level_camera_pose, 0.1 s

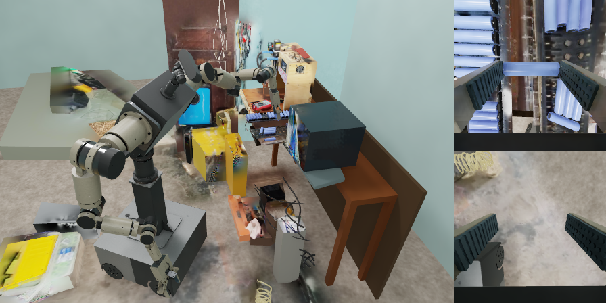R -241 1364 875, 27 95 -13, -38 -2 -93, 76. L 315 1021 1862, 20 98 5, 20 1 -98, 65. Base. Head 52 58. Camera 1127, 0 57 82, 100 0 0
R440841469527595487462498407076 L579755715520598505520501402065 B500500500 E500500

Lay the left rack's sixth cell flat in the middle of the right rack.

L587756706528596507521501402055
